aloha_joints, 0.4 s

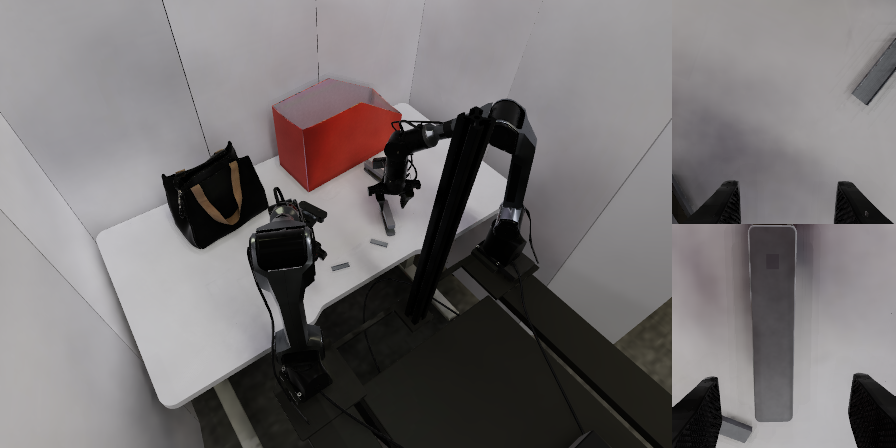R joints 29 102 -59 -1 54 57, 260 -143 80, -2 -1 -100, -42 -91 2, 56. L joints -27 88 -43 -14 38 52, 241 151 87, 8 -23 -97, -93 -37 1, 39. Camera -331 437 992, 53 -35 -78, -55 -84 0
[-0.465, 1.531, -0.756, -0.246, 0.664, 0.904, 0.39, 0.504, 1.780, -1.036, -0.020, 0.946, 0.998, 0.56]

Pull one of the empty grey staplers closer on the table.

[-0.465, 1.531, -0.756, -0.246, 0.664, 0.904, 0.39, 0.505, 1.843, -1.023, -0.030, 0.874, 1.018, 0.56]
